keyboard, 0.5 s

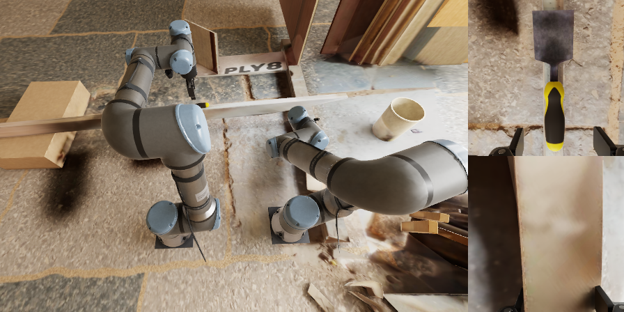R 391 921 539, 47 88 -6, 88 -47 -10, 65. L -195 751 774, 0 100 0, -12 0 99, 69. Camera 1060, 0 87 49, 100 0 0

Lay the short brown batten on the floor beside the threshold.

R> a60 f73 w9 q4 x40
